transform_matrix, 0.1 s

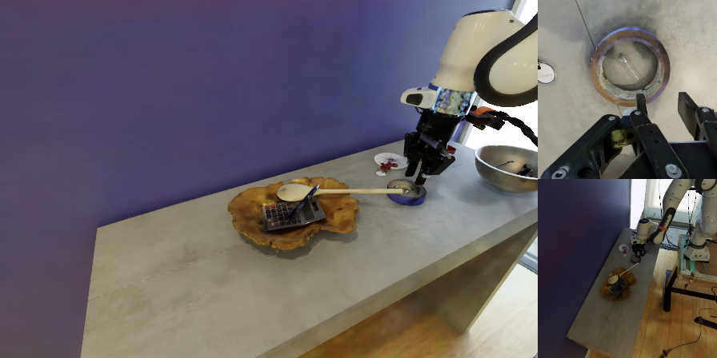R 450 167 82, 5 8 -100, -94 33 -2, 36. Camera 146 739 442, 74 -39 -54, -49 -87 -4
matrix: -0.327 -0.944 0.047 0.450 -0.941 0.329 0.076 0.167 -0.088 -0.019 -0.996 0.082; gripper: 0.036

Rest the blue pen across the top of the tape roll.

matrix: -0.237 -0.971 0.018 0.453 -0.971 0.238 0.038 0.206 -0.041 -0.008 -0.999 0.125
